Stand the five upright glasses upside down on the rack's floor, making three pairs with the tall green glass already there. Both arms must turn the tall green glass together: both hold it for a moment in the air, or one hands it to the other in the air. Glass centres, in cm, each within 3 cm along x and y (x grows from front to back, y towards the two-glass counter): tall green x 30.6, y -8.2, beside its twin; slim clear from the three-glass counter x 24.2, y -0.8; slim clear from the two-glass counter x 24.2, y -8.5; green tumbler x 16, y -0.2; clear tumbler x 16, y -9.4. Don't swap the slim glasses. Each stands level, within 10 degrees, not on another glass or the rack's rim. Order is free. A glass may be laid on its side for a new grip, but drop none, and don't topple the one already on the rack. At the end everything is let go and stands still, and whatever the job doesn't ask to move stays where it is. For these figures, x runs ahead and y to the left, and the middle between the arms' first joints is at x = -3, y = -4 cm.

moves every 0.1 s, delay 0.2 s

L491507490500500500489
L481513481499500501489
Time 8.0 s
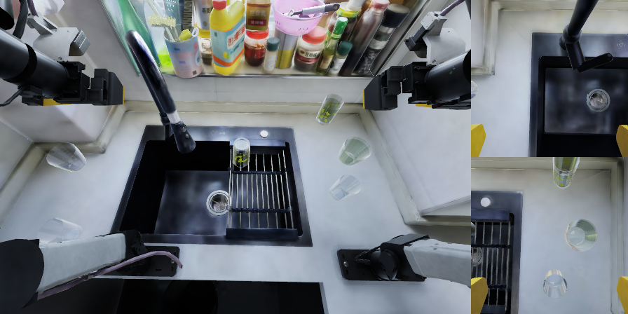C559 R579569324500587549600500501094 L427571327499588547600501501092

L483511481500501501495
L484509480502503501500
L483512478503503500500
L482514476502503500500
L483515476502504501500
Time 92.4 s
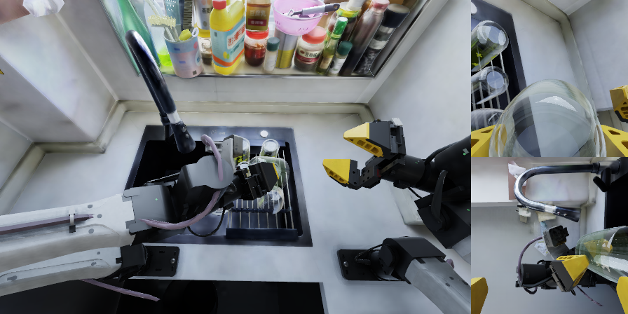C559 R548582303406501535501600499094 L516603302571543555564429473062

L486518497512509521490
L486518498512508521490
L486520500511508522490
L487520502511507522490
L492513503509505516490
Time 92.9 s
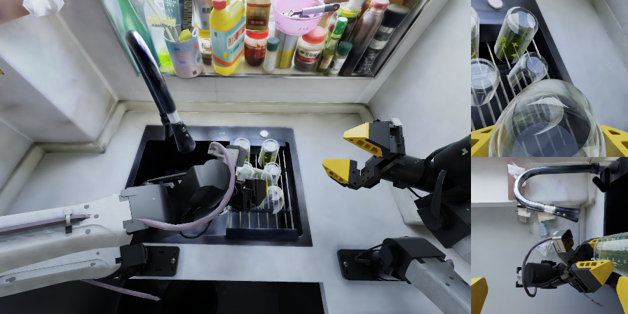C559 R548582303406501535501600499094 L510613300562558552578455457062

L495509504508504513490
L496507505507503512490
L496508505507503513490
L499501505507502508490
L502497505505501504490
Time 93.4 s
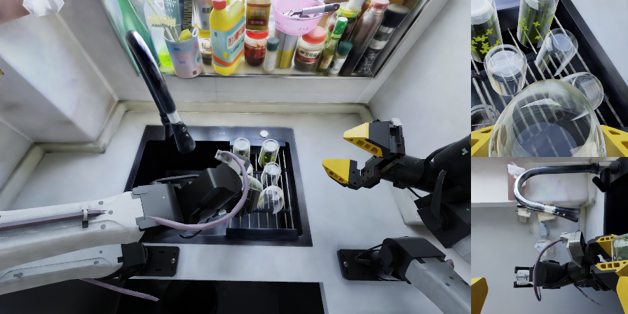C559 R548582303406501535501600499094 L506623300550570551583477449062

L504497504504500502490
L505499504503500502490
L504500504502499502490
L505499504502499501490
L505497504
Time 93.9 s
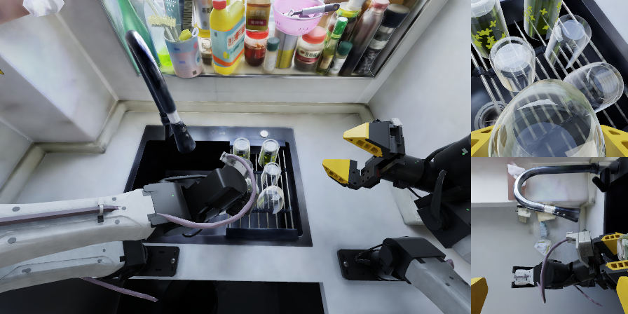C559 R548582303406501535501600499094 L506627300545573551584484448062

L504495503
L504493503503499499490
L504492503503499498490
L504491503503499498490
L504491503503499498490
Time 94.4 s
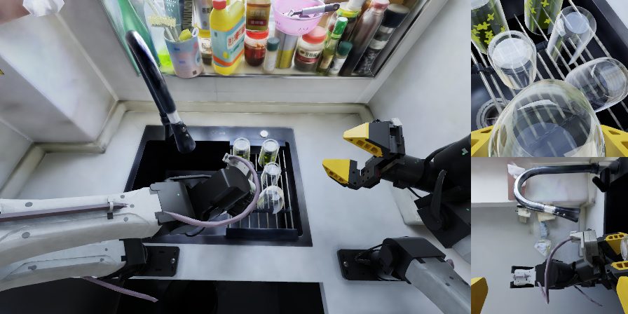C559 R548582303406501535501600499094 L506628301544574550584485448062

L504491503503499498490
L503492503503499498490
L502495502
L502496501
L501497500
L501497500
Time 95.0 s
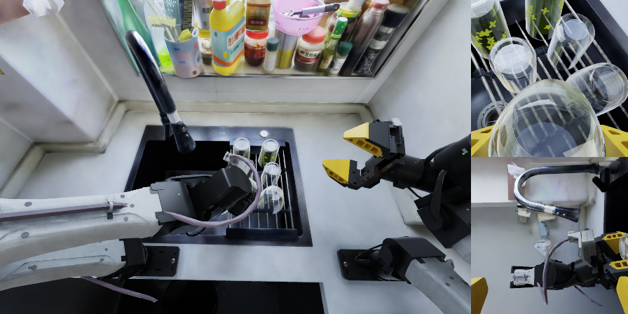C559 R548582303406501535501600499094 L506626301544573552584486448062

L501498501
L501498500
hold
hold
hold
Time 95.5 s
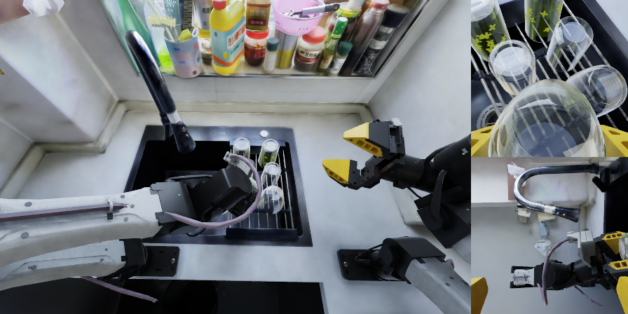C559 R548582303406501535501600499094 L507626301545572553584486448062

hold
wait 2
L500515501497500506490
L500529502494500511490
L499531502494500511490
L497533501494500512490
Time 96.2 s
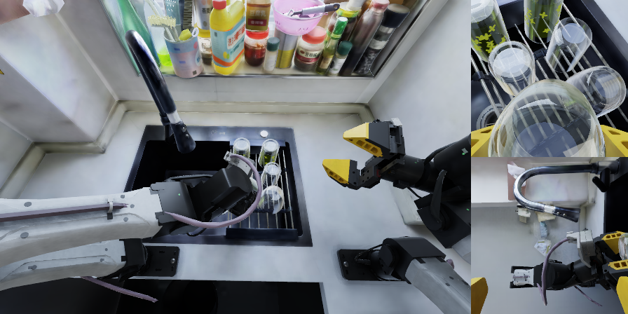C559 R548582303406501535501600499094 L507628302543574552584488448062

L498529501494501510490
L499529501494501510490
L498526501494500509490
L498520501496500507490
L498517501496500506490
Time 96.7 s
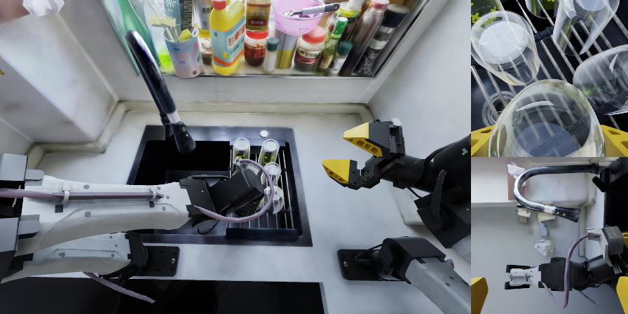C559 R548582303406501535501600499094 L508638302533582547586496448062

L497517501496500506490
L497518501496500507490
L495518500496500507490
L494517500496500507490
L494516500496500506490
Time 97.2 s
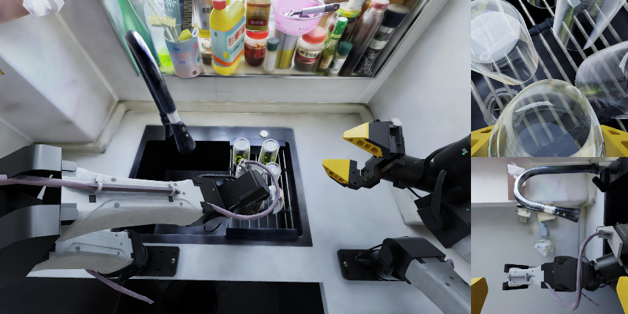C559 R548582303406501535501600499094 L509642302529584546586498448062

L494515500496500506490
L494514500497500505490
L494512499497500504490
L493511499497500504490
L493510500497500504490
